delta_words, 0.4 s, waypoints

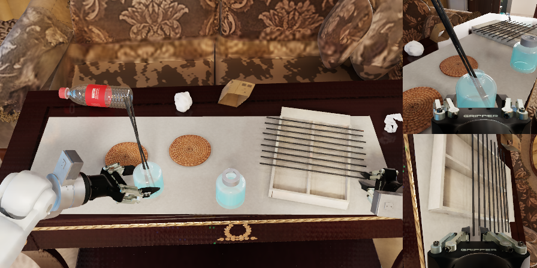R 357 847 658, -14 61 78, 14 -77 63, 16. L -141 851 666, 71 50 50, 58 0 -82, 68. Camera 886, -2 72 69, 100 2 0

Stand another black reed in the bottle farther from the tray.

R down 2 away 1 tipaway 0 close 16 L right 0 tipaway 0 close 10
